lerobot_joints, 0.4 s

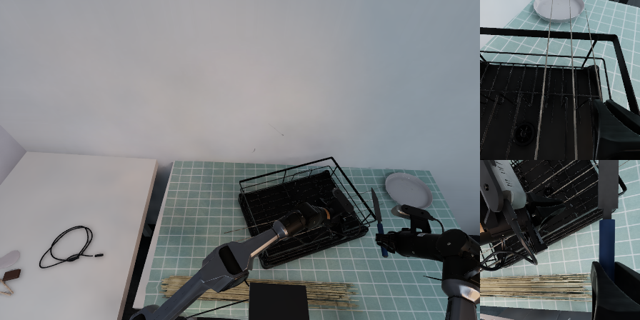R joints -26 66 -58 23 72 -24, 241 -341 232, 41 19 -89, -10 -96 -25, 15. L joints -54 146 -144 -11 43 16, 354 -272 135, 30 -70 -65, -92 -40 1, 2. Camera -50 53 925, 63 4 -77, 6 -100 0
{"right_j1.pos": -26.3, "right_j2.pos": 65.9, "right_j3.pos": -57.8, "right_j4.pos": 23.1, "right_j5.pos": 72.0, "right_j6.pos": -24.4, "right_grip.pos": 15, "left_j1.pos": -53.9, "left_j2.pos": 145.9, "left_j3.pos": -144.2, "left_j4.pos": -10.9, "left_j5.pos": 42.5, "left_j6.pos": 15.7, "left_grip.pos": 2}

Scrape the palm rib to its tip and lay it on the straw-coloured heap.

{"right_j1.pos": -21.0, "right_j2.pos": 66.2, "right_j3.pos": -58.3, "right_j4.pos": 22.2, "right_j5.pos": 71.6, "right_j6.pos": -21.9, "right_grip.pos": 0, "left_j1.pos": -53.5, "left_j2.pos": 139.0, "left_j3.pos": -134.2, "left_j4.pos": -12.2, "left_j5.pos": 39.4, "left_j6.pos": 17.3, "left_grip.pos": 0}
